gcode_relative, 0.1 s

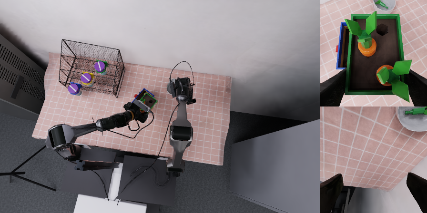R 427 -334 150, 19 -32 -93, 93 36 7, 99. L 274 -63 167, 48 -26 -84, -49 -87 0, 84. Camera -6 -209 1212, 29 4 -96, 14 -99 1

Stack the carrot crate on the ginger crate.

T1 G91 G1 X0.0 Y0.0 Z0.0 A0.0 B0.0 C0.0 S99.4
T2 G91 G1 X10.7 Y6.6 Z-0.7 A-0.3 B0.5 C0.1 S42.5
